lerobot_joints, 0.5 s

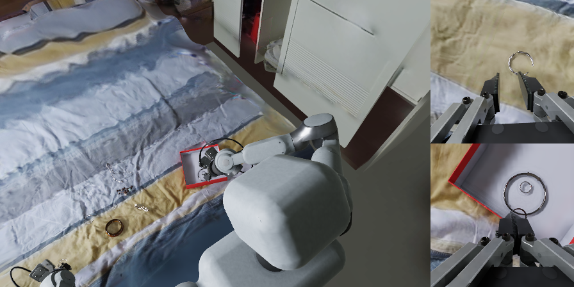R joints 3 42 -66 105 118 -26 53, 475 -129 68, 34 8 -94, 23 -97 0, 2. L joints 29 -9 39 -87 -109 13 -25, 462 580 49, 48 21 -85, 41 -91 1, 23. Camera -45 176 1228, 47 -32 -82, -56 -83 0
{"right_j1.pos": 2.8, "right_j2.pos": 42.3, "right_j3.pos": -65.9, "right_j4.pos": 105.4, "right_j5.pos": 117.6, "right_j6.pos": -26.0, "right_j7.pos": 53.2, "right_grip.pos": 2, "left_j1.pos": 29.3, "left_j2.pos": -9.5, "left_j3.pos": 39.0, "left_j4.pos": -87.4, "left_j5.pos": -108.9, "left_j6.pos": 13.1, "left_j7.pos": -25.0, "left_grip.pos": 23}

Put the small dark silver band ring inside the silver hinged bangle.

{"right_j1.pos": 5.7, "right_j2.pos": 39.1, "right_j3.pos": -69.6, "right_j4.pos": 106.7, "right_j5.pos": 116.4, "right_j6.pos": -25.3, "right_j7.pos": 49.4, "right_grip.pos": 0, "left_j1.pos": 29.3, "left_j2.pos": -9.5, "left_j3.pos": 39.0, "left_j4.pos": -87.4, "left_j5.pos": -108.9, "left_j6.pos": 13.1, "left_j7.pos": -25.0, "left_grip.pos": 22}
